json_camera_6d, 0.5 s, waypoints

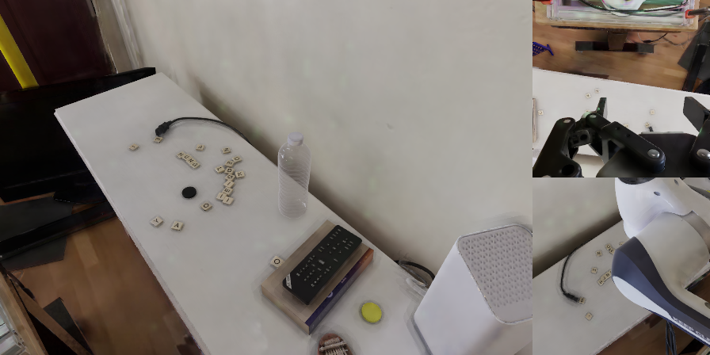R -341 -295 416, -18 81 56, -74 -48 47, 88. Camera 575, -3 -71 -70
{"arm": {"position": [-0.341, -0.295, 0.416], "rotation": [-0.648, 0.330, -0.687, -0.741, -0.484, 0.466], "gripper": 0.088}}

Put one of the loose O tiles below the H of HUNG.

{"arm": {"position": [-0.199, -0.209, 0.541], "rotation": [-0.677, 0.472, -0.564, -0.735, -0.471, 0.488], "gripper": 0.088}}
